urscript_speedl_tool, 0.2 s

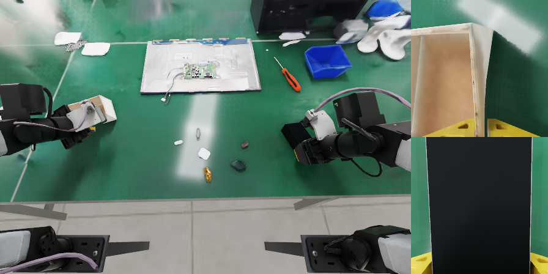R 291 530 231, -12 94 33, 94 0 34, 48. L -356 516 311, 16 80 58, 45 47 -76, 5. Camera 563, -1 89 46, 100 1 0

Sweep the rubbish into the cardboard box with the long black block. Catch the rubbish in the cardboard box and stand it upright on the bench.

speedl(in_tool([0.000, -0.002, -0.001, -0.02, 0.02, 0.00]), a=5) # right
rq_move(247) # right
speedl(in_tool([0.000, 0.000, 0.000, -0.02, -0.01, 0.00]), a=5) # left
rq_move(255) # left
